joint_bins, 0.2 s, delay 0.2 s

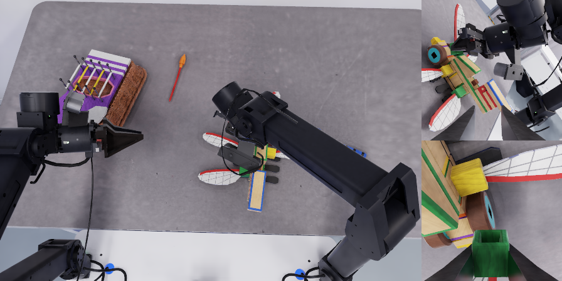R joints 39 100 80 -55 19 -118, 328 -102 106, 36 -9 -93, 41 91 7, 24. L joints -1 67 52 -40 71 6, 244 143 238, 19 -95 -26, -60 -32 73, 19. Camera -12 -14 824, 39 1 -92, 3 -100 0

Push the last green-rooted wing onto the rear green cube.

154 118 104 149 145 109 26 127 128 128 129 128 127 51
